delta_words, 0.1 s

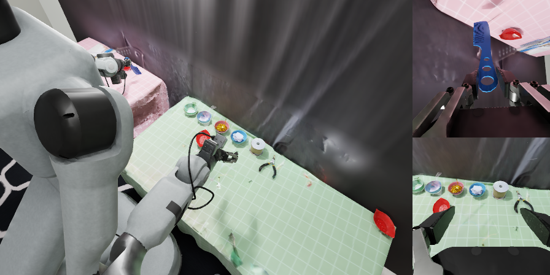R 81 787 572, 43 59 68, 84 2 -54, 100. L -447 798 1179, 2 47 88, -100 8 -2, 28. Camera 1009, 0 78 62, 100 0 0

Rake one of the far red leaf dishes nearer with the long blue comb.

L right 2 up 2 away 8 tipaway 1 ccw 1 tipleft 2 close 28
